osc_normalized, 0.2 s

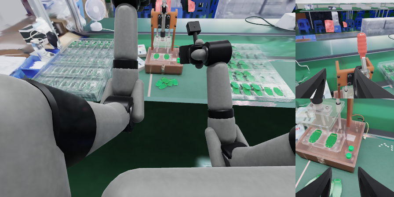R 631 -92 157, 85 16 -50, 18 -98 -1, 37. L 717 57 374, 95 -28 -12, -28 -96 -1, 41. Base. Camera 63 60 484, 69 1 -72, -1 -100 -3

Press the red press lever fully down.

[-0.160, -0.174, 0.075, -0.012, -0.059, 0.052, 0.17, 0.155, -0.276, 0.048, -0.029, -0.034, 0.145, 0.07, 0.000, 0.000, -0.005]
